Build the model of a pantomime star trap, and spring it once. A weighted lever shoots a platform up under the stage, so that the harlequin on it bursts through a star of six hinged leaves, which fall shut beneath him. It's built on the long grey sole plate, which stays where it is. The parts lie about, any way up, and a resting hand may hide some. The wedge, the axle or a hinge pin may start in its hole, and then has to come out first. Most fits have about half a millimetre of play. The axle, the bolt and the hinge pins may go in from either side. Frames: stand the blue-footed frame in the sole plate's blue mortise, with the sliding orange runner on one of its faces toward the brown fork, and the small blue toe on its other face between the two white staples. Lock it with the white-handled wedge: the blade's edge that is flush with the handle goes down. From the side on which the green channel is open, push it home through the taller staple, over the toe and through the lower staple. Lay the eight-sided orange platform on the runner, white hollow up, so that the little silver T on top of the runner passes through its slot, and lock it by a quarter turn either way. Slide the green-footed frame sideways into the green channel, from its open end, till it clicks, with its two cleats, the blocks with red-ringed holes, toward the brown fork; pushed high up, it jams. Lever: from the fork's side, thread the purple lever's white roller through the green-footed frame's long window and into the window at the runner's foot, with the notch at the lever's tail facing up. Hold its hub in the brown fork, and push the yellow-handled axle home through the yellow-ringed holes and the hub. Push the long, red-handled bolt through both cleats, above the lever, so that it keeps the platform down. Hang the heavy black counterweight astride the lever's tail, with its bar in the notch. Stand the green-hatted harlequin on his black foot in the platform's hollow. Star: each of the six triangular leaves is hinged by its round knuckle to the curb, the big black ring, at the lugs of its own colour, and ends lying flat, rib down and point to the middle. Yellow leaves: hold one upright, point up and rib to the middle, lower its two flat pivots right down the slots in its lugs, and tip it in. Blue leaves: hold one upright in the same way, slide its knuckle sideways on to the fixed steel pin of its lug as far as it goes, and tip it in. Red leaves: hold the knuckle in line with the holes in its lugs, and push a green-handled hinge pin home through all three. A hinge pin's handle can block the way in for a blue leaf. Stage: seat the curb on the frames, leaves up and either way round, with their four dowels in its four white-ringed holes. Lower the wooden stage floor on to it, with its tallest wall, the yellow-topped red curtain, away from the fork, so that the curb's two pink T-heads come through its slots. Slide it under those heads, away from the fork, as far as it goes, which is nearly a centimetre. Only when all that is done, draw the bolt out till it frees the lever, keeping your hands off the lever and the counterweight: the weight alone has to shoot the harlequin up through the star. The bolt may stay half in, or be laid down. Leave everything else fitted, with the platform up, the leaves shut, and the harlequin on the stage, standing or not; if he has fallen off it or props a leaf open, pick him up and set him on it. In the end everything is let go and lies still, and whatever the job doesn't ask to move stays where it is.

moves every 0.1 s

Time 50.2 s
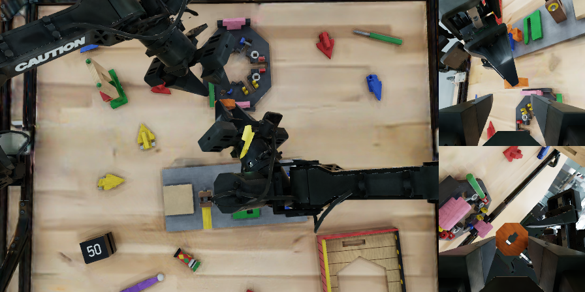C586 R495684282456537582434425499037 L493679284560563451426567496050

R504501503502502499490 L503505499
R503501503 L503504499
R503500504502502500490 L503504498
R503501504 L503504498499500501500
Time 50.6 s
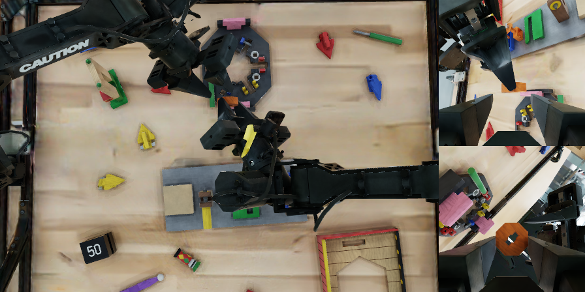C586 R497685283459535584434425499037 L495681284560563451426567495050

R502500503 L502503499
hold
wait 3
L501502499
L502503498
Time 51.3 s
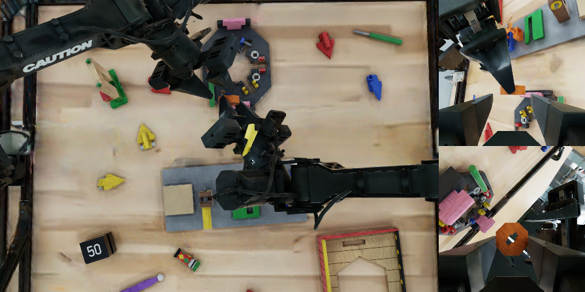C586 R497685284459535584434425499037 L495682283560563450425566494050

L502504498
L502504498
L502504498500501501500
L502505498
